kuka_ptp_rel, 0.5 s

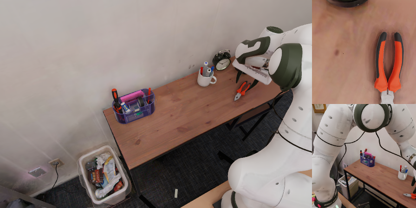R joints -46 30 4 -110 0 137 70, 449 -394 89, -1 8 -100, -93 -37 -2, 64. Camera 41 357 1031, 47 -25 -85, -47 -88 0

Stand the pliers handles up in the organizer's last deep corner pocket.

PTP_REL {A1 0.37, A2 1.19, A3 -0.92, A4 0.65, A5 -2.08, A6 1.06, A7 -0.38}
GRIP(65.4)
